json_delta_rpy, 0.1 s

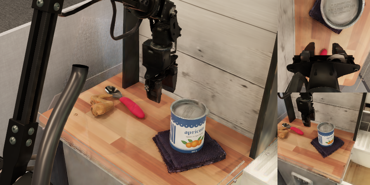R 357 110 83, 1 -1 -100, -98 -21 -1, 36. Camera -148 -392 549, 56 62 -55, 75 -67 0

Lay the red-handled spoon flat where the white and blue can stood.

{"arm": {"position": {"x": -3.7, "y": 12.9, "z": -11.2}, "rotation": {"roll": -0.2, "pitch": 0.6, "yaw": -4.7}, "grip": 0.90}}
